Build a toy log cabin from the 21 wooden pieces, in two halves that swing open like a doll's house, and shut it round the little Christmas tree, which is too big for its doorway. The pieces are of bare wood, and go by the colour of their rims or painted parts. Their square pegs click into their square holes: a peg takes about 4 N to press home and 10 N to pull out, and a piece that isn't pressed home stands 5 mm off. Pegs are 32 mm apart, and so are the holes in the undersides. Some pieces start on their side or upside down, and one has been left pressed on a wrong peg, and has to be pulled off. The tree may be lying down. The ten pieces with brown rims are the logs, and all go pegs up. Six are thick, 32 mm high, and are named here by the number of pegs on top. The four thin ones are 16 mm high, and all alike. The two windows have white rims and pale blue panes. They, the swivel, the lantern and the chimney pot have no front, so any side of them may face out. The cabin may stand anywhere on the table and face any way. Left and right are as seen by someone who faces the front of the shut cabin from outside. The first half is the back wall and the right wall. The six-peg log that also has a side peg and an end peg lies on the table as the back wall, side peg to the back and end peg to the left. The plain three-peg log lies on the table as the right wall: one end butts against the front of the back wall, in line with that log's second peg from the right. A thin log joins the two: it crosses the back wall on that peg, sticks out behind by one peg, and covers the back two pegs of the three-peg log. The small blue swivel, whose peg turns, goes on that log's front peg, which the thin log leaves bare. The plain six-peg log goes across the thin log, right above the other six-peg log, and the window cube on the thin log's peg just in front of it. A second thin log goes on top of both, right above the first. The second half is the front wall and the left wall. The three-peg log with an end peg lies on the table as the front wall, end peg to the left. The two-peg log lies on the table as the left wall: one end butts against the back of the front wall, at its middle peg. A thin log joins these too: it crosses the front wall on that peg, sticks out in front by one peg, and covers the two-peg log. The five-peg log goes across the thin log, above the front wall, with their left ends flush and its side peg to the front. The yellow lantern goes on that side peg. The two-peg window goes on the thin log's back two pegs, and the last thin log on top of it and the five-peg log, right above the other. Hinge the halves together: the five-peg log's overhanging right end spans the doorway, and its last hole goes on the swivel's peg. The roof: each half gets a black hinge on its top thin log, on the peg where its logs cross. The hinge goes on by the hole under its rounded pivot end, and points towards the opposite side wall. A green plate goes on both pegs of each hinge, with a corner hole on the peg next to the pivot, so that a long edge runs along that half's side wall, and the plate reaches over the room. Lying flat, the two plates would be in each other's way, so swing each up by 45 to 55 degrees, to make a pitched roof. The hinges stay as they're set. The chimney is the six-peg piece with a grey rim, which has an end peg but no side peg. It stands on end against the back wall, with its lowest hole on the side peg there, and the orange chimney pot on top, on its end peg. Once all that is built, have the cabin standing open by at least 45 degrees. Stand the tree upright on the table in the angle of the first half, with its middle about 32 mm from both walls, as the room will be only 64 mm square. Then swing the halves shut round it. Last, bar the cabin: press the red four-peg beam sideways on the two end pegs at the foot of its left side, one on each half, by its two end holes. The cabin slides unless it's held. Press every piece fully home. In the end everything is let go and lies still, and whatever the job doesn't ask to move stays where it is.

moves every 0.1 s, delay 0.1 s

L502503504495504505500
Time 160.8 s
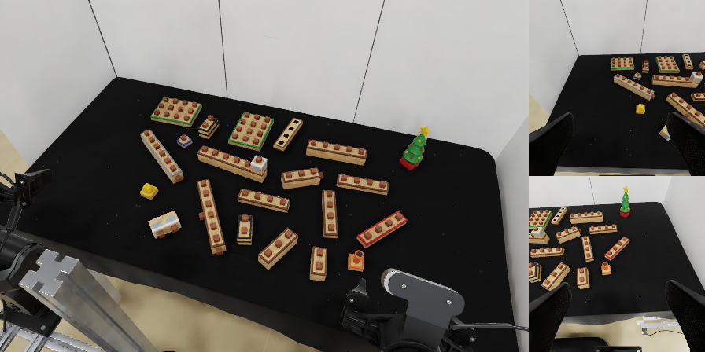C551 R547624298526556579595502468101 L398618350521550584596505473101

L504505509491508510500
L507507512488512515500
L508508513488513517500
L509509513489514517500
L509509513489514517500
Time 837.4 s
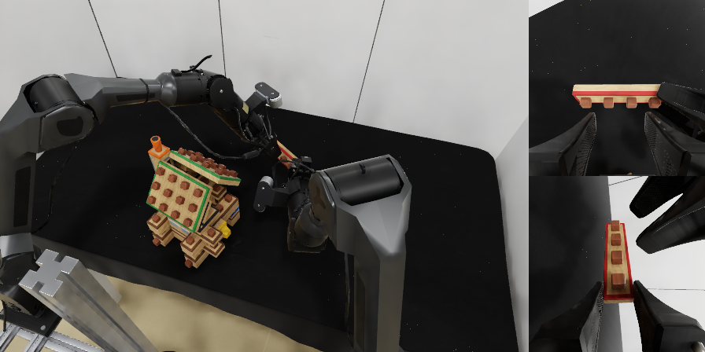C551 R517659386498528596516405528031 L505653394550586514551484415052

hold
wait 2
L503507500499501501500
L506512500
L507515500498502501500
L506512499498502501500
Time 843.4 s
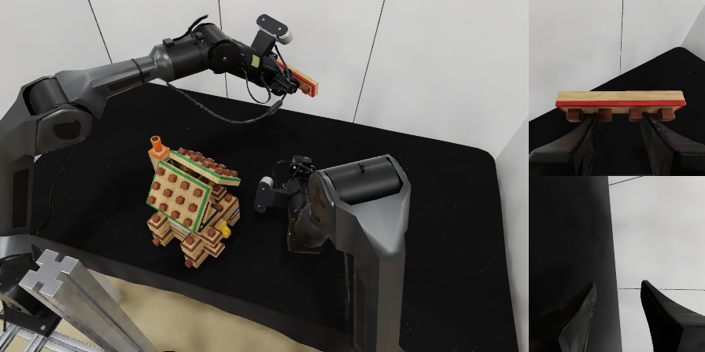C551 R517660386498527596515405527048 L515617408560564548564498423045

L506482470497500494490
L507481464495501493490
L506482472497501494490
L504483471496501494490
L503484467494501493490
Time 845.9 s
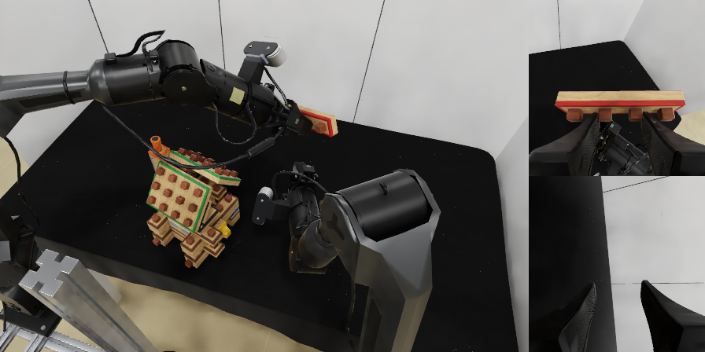C551 R516651373497525597515404525048 L515605363573563526557464426045

R502505495 L499495499
R502506495 L499495499
R502505497 L499495499
R501503498 L499497499
R501502499 L500498500
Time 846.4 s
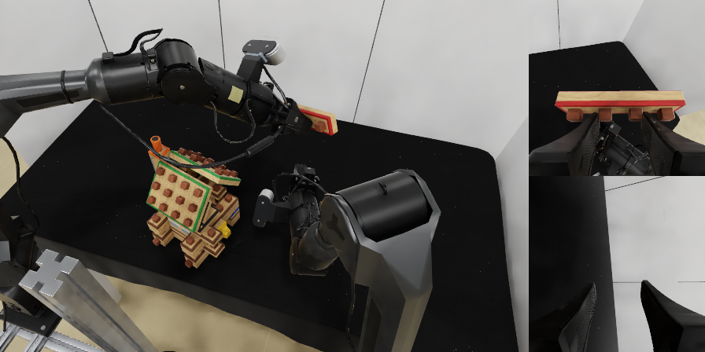C551 R517652372498526596515405526048 L515604362574562525557463426045

hold
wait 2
R500487498500501500500 L491496489497500499490
R501473496499502501500 L482492477493501498490
R501464494 L475491469490501497490
R500474495 L480494475492501498490
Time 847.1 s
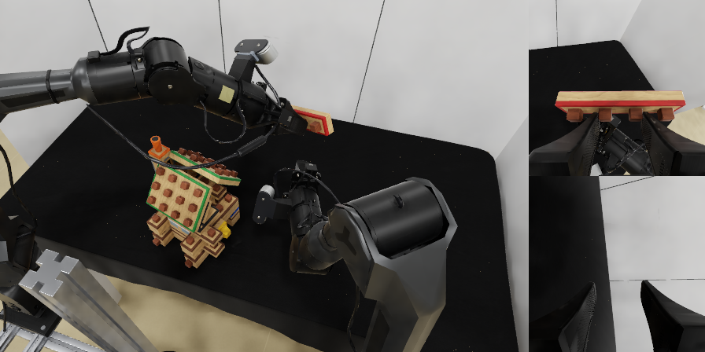C551 R517645371499526597516405526048 L511601357576561522555457428045

R495483502496500505500 L476496480492500499490
R491488508495500510500 L470496483492499500490
R489488511494500513500 L463495482491499500490
R491491508495500511500 L472496486493500500490
R491494508495500512500 L470496490494500500490
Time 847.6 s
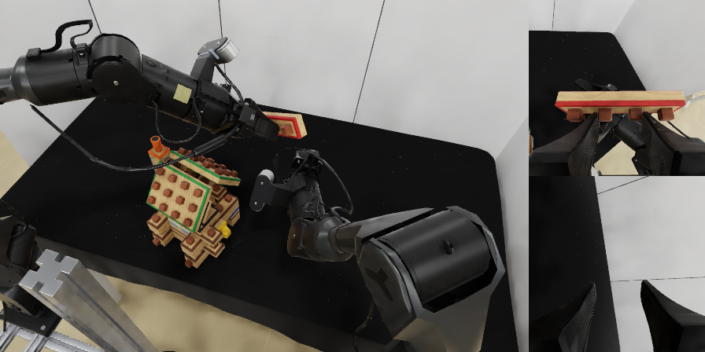C551 R515640372497531595525408531048 L499596349578560516554447434045

R490496509495501513500 L466497494495499500490
R489495511494501515500 L459497496495499500490
R492496509496501512500 L468498499496499501490
R493497509495501512500 L468499500498499501490
R492498510495502513500 L464500500498499500490
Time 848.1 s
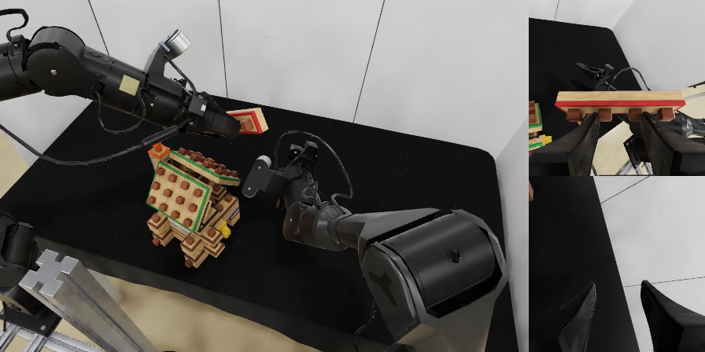C551 R512639374493537593538415537048 L486592346580559512553442438045

R490498512494502514500 L458499501498498500490
R492499509495501512500 L468500501
R492503509493501512500 L468500500500499500490
R491504509493501512500 L464502500501499499490
R489503511492501513500 L458501500502499499490
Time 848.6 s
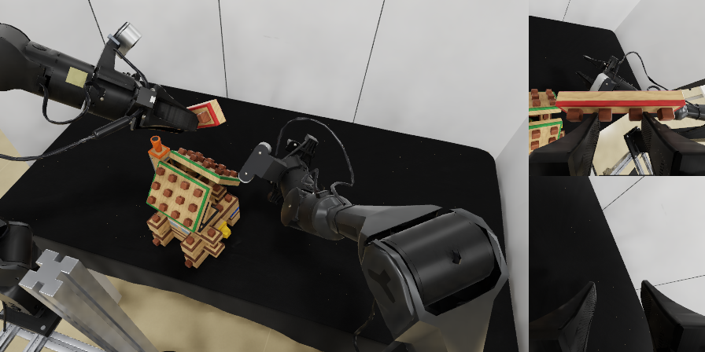C551 R508638377489542590553425541048 L471589346581556514552439441045

R492503509494501510500 L468501499
R492503509493502511500 L469502495503500499490
R491504509493502512500 L466503493504500498490
R490504510492502514500 L460503491506500498490
R492503508494502511500 L470503493504500499490
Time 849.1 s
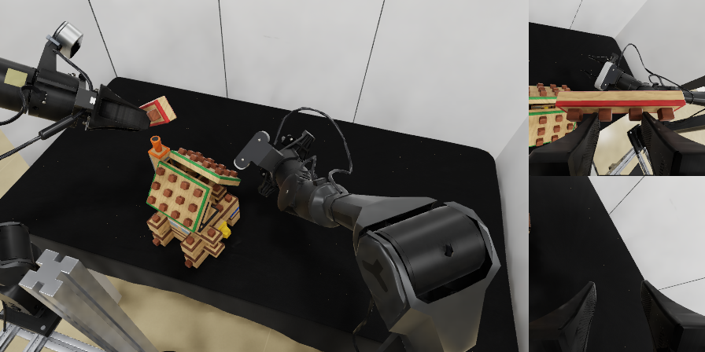C551 R505639380485547587565438545048 L455587345584551518550439438045

R491503508493502511493 L475506484506502496490
R489503510491502513494 L475508476508504493490
R489504510491502513500 L478511477508504493490
R488504510490503516494 L495510480504506488490
R487505511488504518494 L511511482500508484490
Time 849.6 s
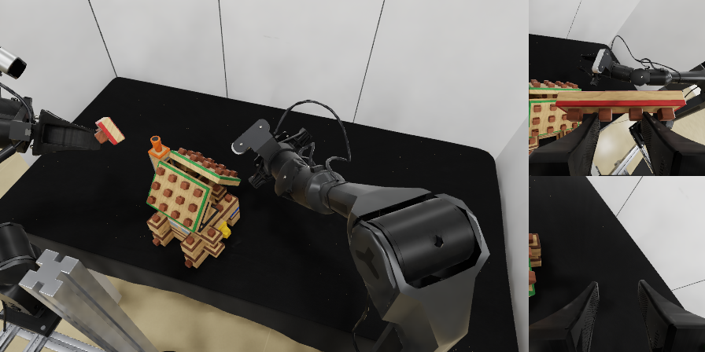C551 R501640384479554582577457548038 L445589334591538517538440430045

R486504512487505520491 L525518489491508485490
R485504511486504519494 L532521495485507487490
R489503507490503514500 L525515500488504492490
R491502506490503512494 L525520502488503497490
R491502506490503513494 L526528501485502501490
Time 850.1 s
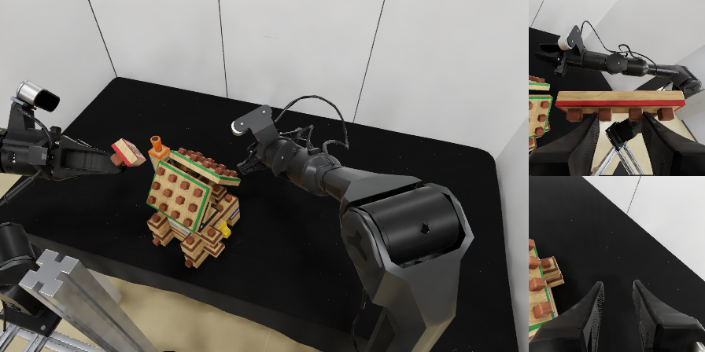C551 R496641387472560575585479548028 L454595331596526505523426436045

R490501507490503513500 L527534502485500503490
R490501506490503513494 L525539500486499506490
R490501506489504512495 L522541497487498508490
R490501506489504512500 L521544495488498510490
R494501505492503509500 L515534497491498508490
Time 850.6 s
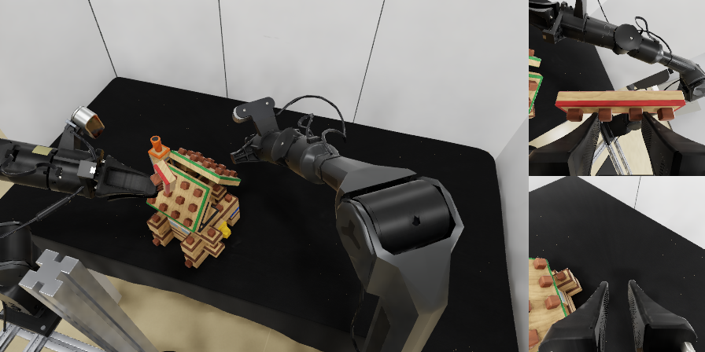C551 R492641389466564569590502543021 L463609329595532498527417452045

R494501504492501507494 L512536496493498510490
R493500504491502509494 L510540493494499511490
R492500504490503511500 L510547490494499513490
R494500504492502508500 L507539493496499511490
R494500503491502508494 L503539493498498512490
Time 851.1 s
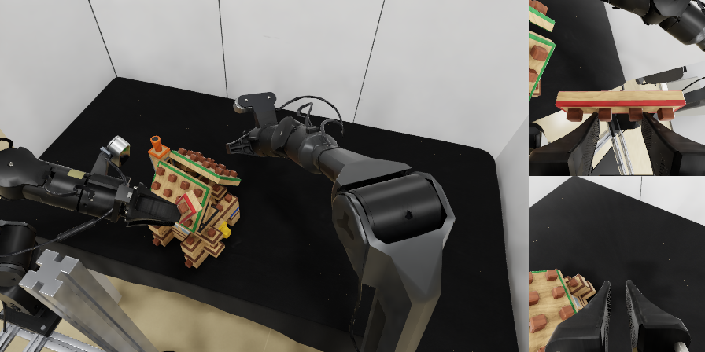C551 R490641390461567564591516539015 L467622326590544495539416461045

R493499503490503509494 L501542491499498513490
R493499503489503510500 L500548489499498515490
R495499503492502508500 L499539492501499512490
R495499503491502507500 L495538493503499512490
R494499503490503508500 L492542492505500514490
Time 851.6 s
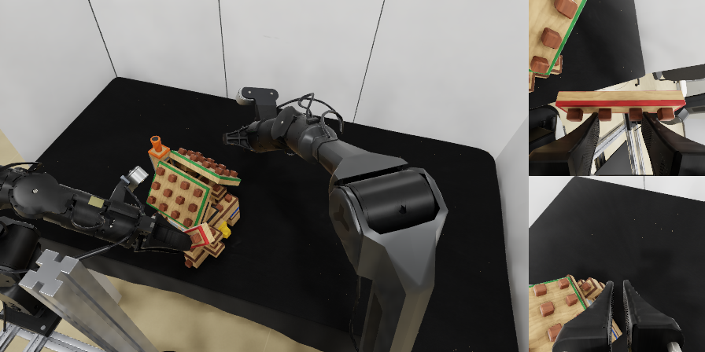C551 R488641391456569558590530532010 L468637322582557496552422465045

R493498502488504510500 L489547491506499516490
R496499501491502507500 L491537494505499513490
R496499501491502507490 L486538497507499514490
R495499501489502508490 L482541497509500515490
R494498501488503509500 L480544496511500516490
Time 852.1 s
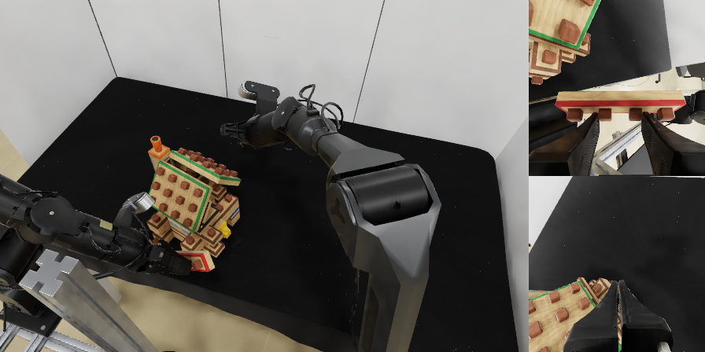C551 R485640392452571551587543522000 L464651318572570500564434460045

R493497500486504510500 L476545499513500516490
R493496500484505511500 L473544503515500515490
R494496499486504509500 L476536505513500513490
R495496498484504510500 L474532509516500512490
R494495497482505510500 L471531512519502513490
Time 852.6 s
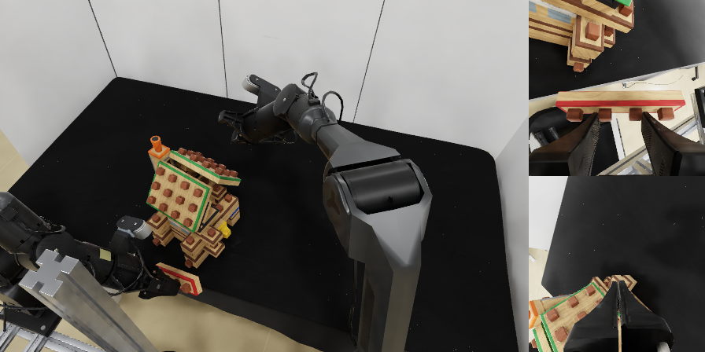C551 R483639392446573541582557507000 L456665317559580512573454450045

R494495496480506511500 L468530518522502513490
R494494495478506511500 L469526522524501512490
R496496495478505510500 L473519525525501509490
R497498494477505509500 L476514528526502508490
R498505493476505508500 L482511531527500506490
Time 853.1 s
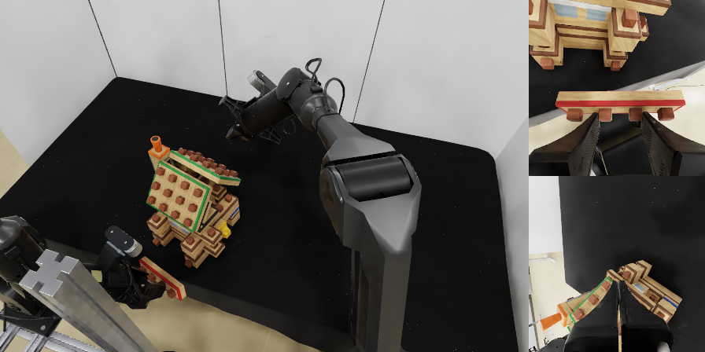C551 R481638392439574527572566481000 L445674323548580535576482437045

R499511493475504507500 L487509532527499505490
R500525494478502505500 L496514529520494503490
R501535495481500503500 L503520525512491502490
R501536496485499502500 L508521518506490501490
R501538497488497501500 L507514511503494501490
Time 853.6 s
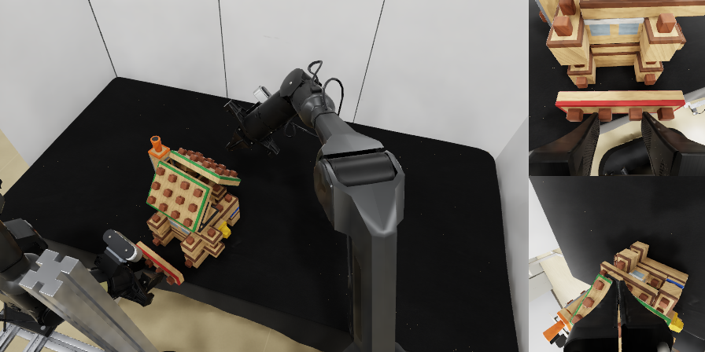C551 R480649390435576508567562460000 L444681333540572557582501442044

R501538498492496500500 L504507507503498501490
R501540498494496500500 L501503505
R501527498496496500500 L499501504
R500527497497496501500 L499501504
R500528497498496501500 L499501504
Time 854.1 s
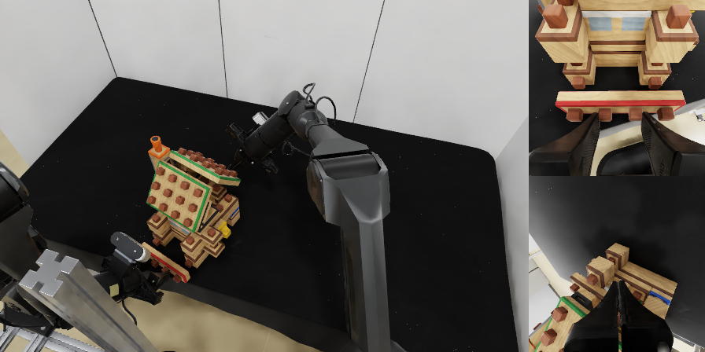C551 R480665388436577498569557456000 L445682334538571559583501444044

R500530497498496500500 L499501503
R501528496497497500500 L499500502
R501522497498498500500
R498516495
R496512495
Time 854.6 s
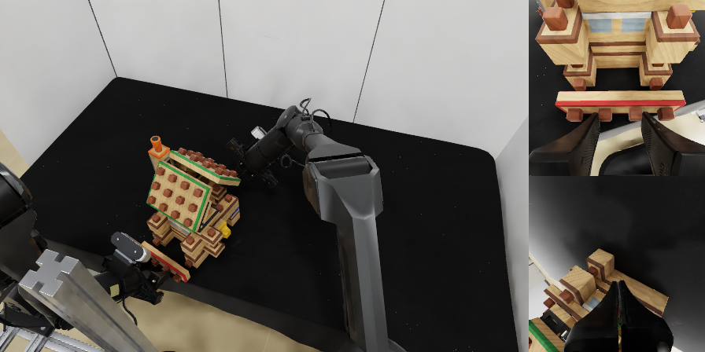C551 R480674387436577495571556456000 L445682334538571559583502444044

R495511495
R494510495
R493509494
R493509494499498500500
R494509494
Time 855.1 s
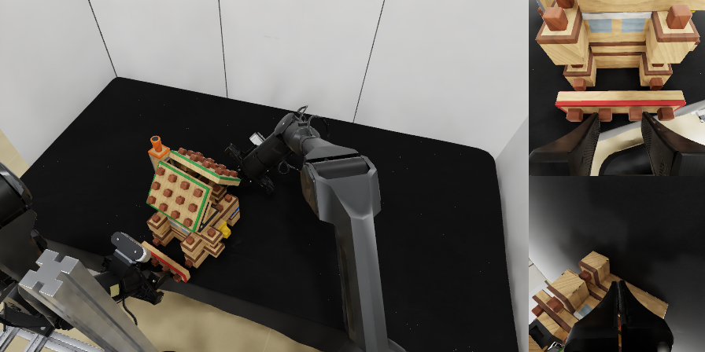C551 R478677386436577495570556456000 L445682334538571559583502444044

R495508494
R497505496
R498503497
R498502497
R499502498
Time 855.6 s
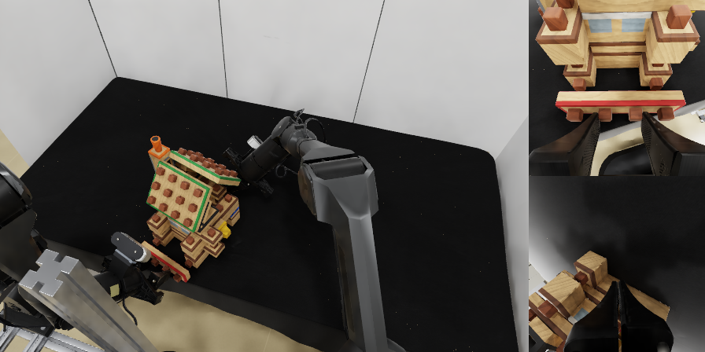C551 R477678385436577495571556456000 L445682334538571559583502444044

R498502497
R499502498
hold
hold
hold
hold
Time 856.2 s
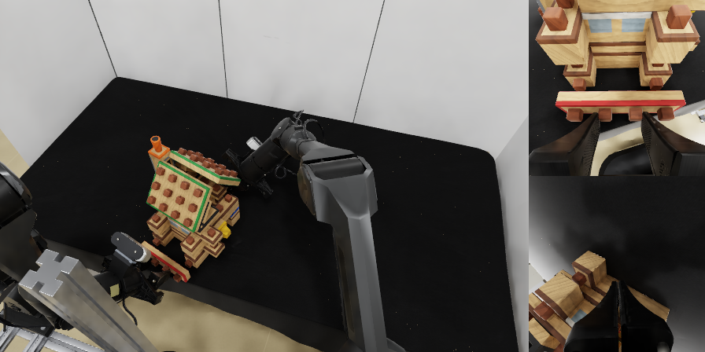C551 R477679385436577494571556457000 L445682334538571559583502444044

hold
R496502497
R493505495
R492506494
R492505495499500500500
R494505496
R497504498
R496504497
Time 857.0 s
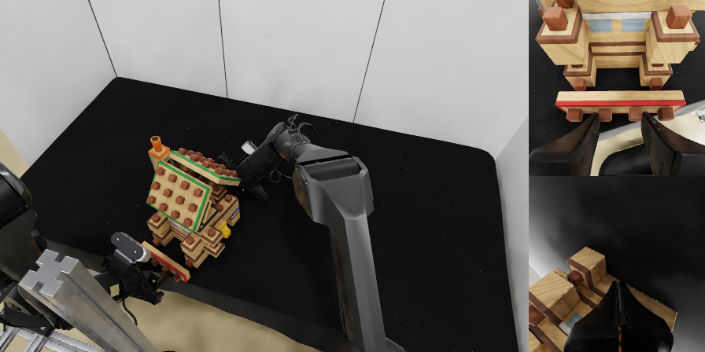C551 R474681382436577493571556457000 L445682334538571559583502444044

R495505497
R495505497
R497503498
R499502499
hold
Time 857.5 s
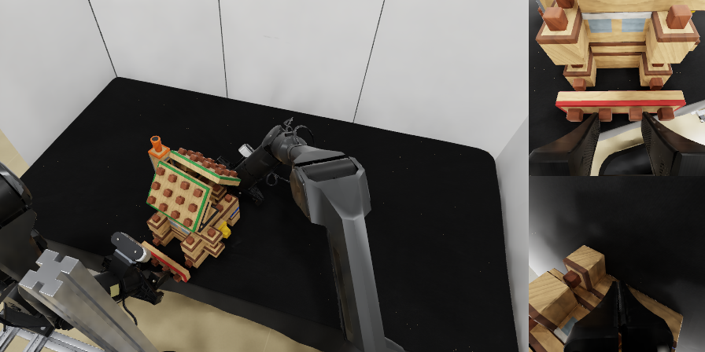C551 R472682382436577493571556457000 L445682334538571559583502444044

hold
L500501504501500499490
L499501507
L499501507
L499501506
L498501505
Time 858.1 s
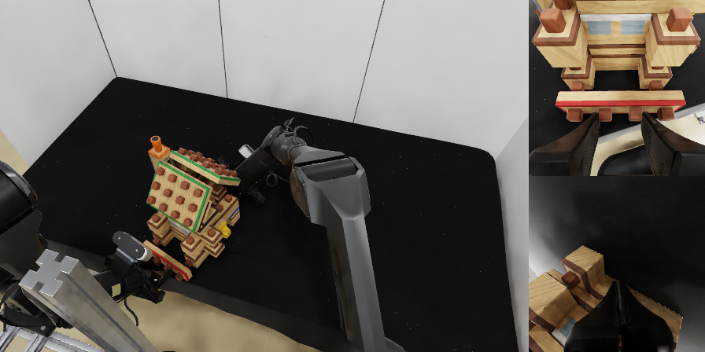C551 R473682382436577493571555456000 L446683335540570559583501444044

L498501505
L498501505
L498501504
L498501504
L497500503
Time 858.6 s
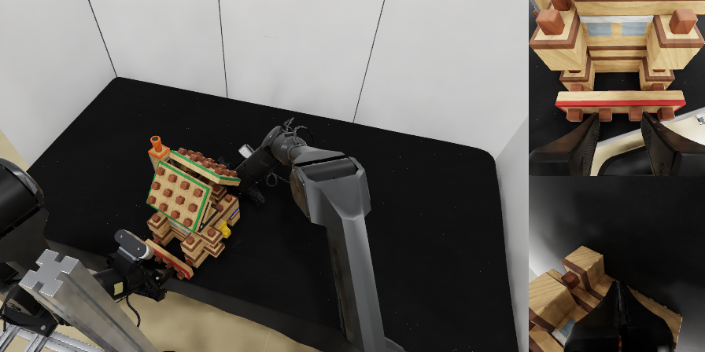C551 R473682381436577493571555456000 L446683336540570560583501444044

L497500503
L497500502
L497500502
L497500502
L498500502
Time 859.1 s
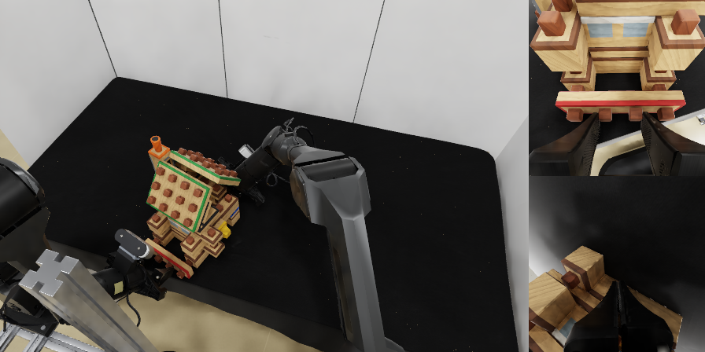C551 R473682381436577493571555456000 L446683337539570560583502444044

hold
L501500501
hold
L501500501
L501500501
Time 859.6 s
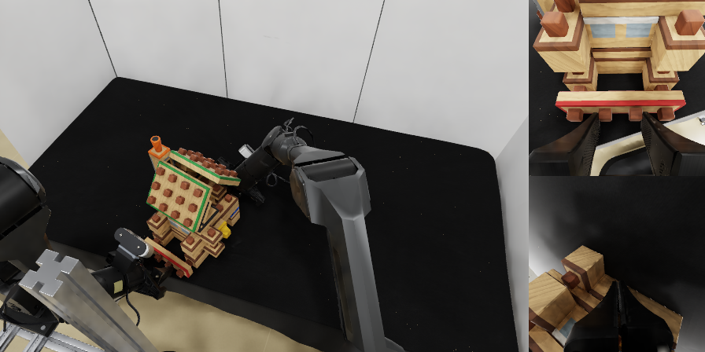C551 R473682381436577493571555456000 L446683337539570560583502444044

L501500502
L501500502
hold
hold
hold
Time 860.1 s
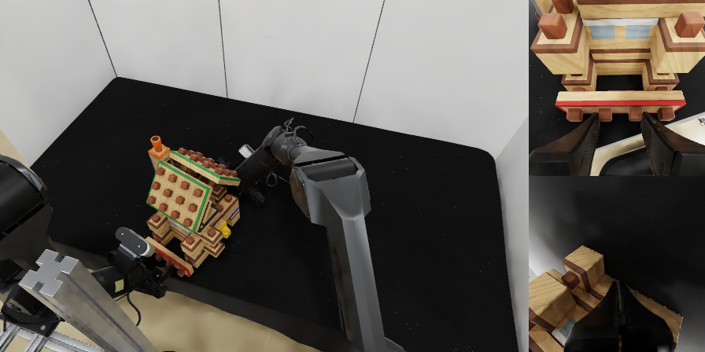C551 R473682381436577493571555456000 L446683337539570560583502444044

hold
L501500501501500500490
L502501502
R492499487497496501500 L504496507503499497490
R484499474493492503500 L507492511505498495490
R482499471492491503500 L507491511505499495490
R477498461492492503500 L510484517508498493490
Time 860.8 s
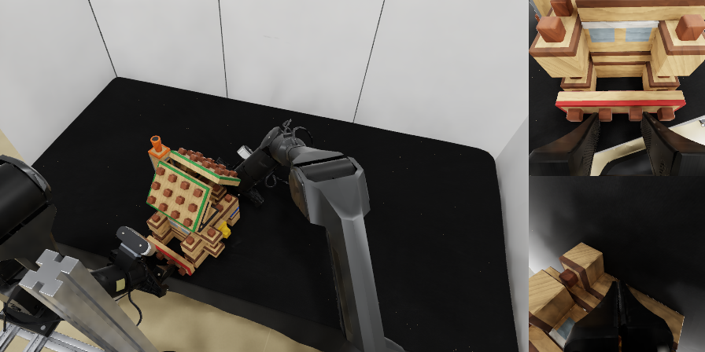C551 R472683381436577493571555457000 L447683339540569560582502443044

R470497448491492503500 L514477523511496490490
R471497450491491503500 L513478521511496490490
R472497452490489503500 L514477522511496489490
R471497451489486503500 L516475526512496489490
R471497451489486503500 L515475525512496489490
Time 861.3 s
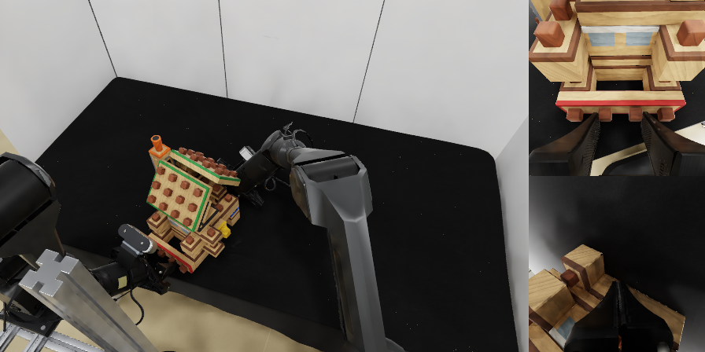C551 R473683382437578500569557455000 L447683340540569561582502444044

R470497449488485504500 L514475523511496489490
R469497446487484504500 L514475521511496489490
R469497446486484504500 L513476520511496489490
R471497450484482505500 L509482512508497491490
R473496455483480506500 L505488504505498494490
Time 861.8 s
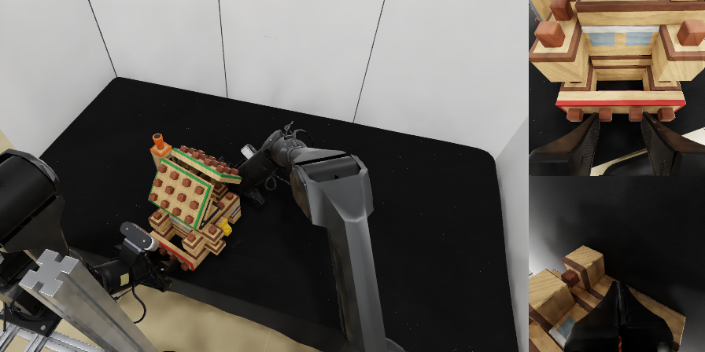C551 R473683382436577500569557456000 L448683341540569561583502444044

R479498463485483505500 L504491502504499495490
R485498471489488503500 L503493501503499496490
R489498478492492501500 L503494501502499497490
R489498478493493501500 L503494502502499497490
R492499483494494501500 L502496501502499498490
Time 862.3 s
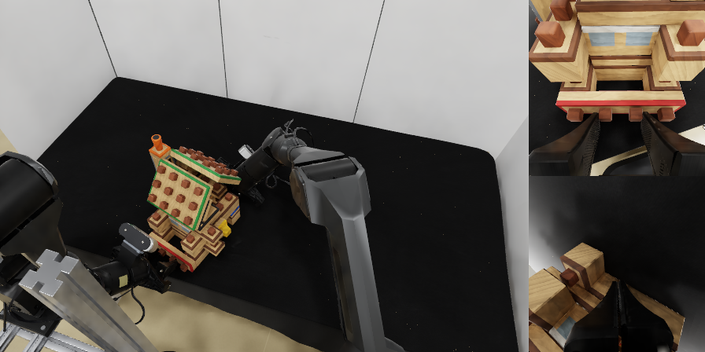C551 R472683382435576494570556457000 L447683340540569561583502444044

R494499487496495500500 L501497499
R496499489496496500500 L501498499501499498490
R497499492497497500500 L501498499500499499490
R499499495498498500500 L501499498
R500499497499499499500 L500500498500500500490
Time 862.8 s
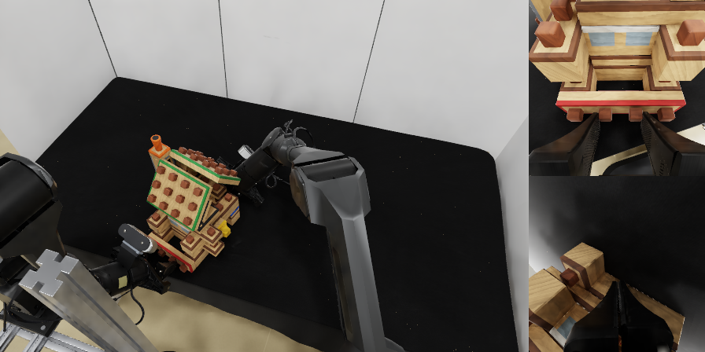C551 R472683381435576494570556457000 L447683340540568561583502444044

R502499500 L500501497
R503499501500500499500 L500501496499500500490
R503499501 L499501497
R502499501 L499501497
R502499501 L500501497
R502499501 L500501497
R502499501 L499501497
R502499501 L499501497
R502499501 L500501497
R502499501 L500501498
R501498501
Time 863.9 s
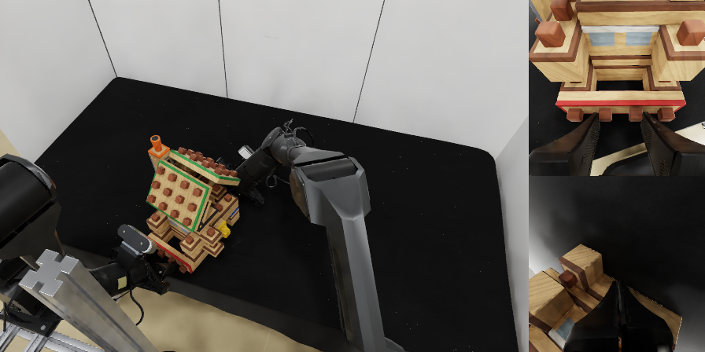C551 R472683381436577493571556457000 L447683340540568561583502444044

R500498501
hold
hold
hold
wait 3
L500500499499500500516
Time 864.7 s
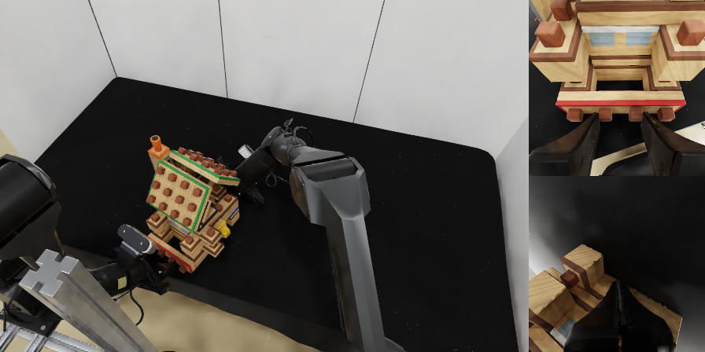C551 R472683381436577493571556457000 L447683340540568561583502444045

L500500499499500500516
L500500499499500500513
L501499501
L502498502
L502497502
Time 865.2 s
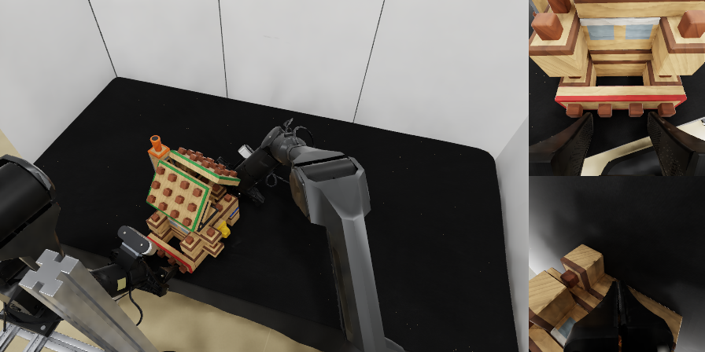C551 R472682381436577493571556457000 L447684338540570560582502443059

R506495504 L500491497501500498500
R512491508 L498485493501501497500
R522482512500500500517 L491477486501503497500
R529476513500501500517 L484473483500503497500
R535467510501502500540 L485470492500505498500
R537459507502503499536 L488470502500506498500
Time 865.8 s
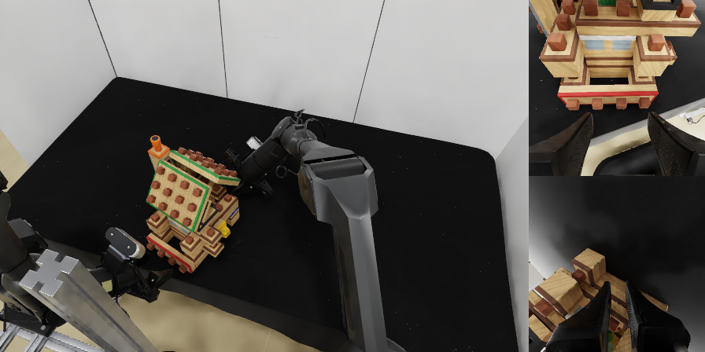C551 R480676385436576493571556456029 L445674332547568556580495440059

R532462503502502499531 L493480506501504500500
R525470499501502499514 L495490506503502500500
R518480497500501500505 L496497505503500501500
R513486496 L497498505
R510491495499501500500 L498499505
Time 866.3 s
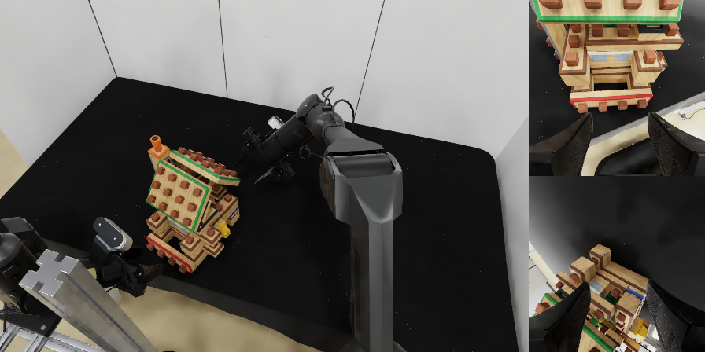C551 R491663387436577497570557456059 L443670333549568554577495436059

R509493495 L498499505
R508494495 L498499504
R507494496500501499500 L498499503
R507494496 L499500502
R507494496
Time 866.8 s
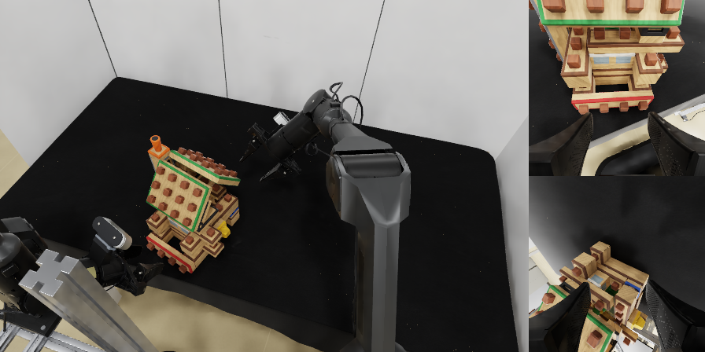C551 R493660386436577498570557456059 L443669334549567555577495437059

R507494496
R505497496
R503499497
R502500497
R502501497
